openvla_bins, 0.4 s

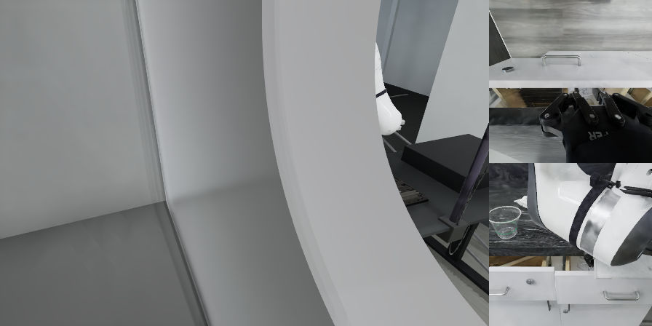R -3 179 1198, -22 90 38, 40 44 -81, 39. Camera 685, 0 -87 -49

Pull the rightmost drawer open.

166 120 142 138 139 108 116
